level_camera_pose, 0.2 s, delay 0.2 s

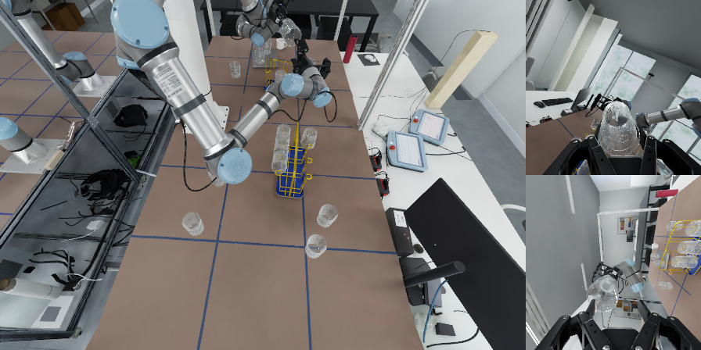R 148 492 1026, -27 -13 95, -3 99 13, 88. L 117 449 1129, 26 8 -96, -83 -50 -26, 71. Camera 1004, 1 82 57, 100 -1 0
R537623506473487595497599513088 L529612532526508404417450474071

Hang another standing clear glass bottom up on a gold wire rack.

L529612533526508404417451473040
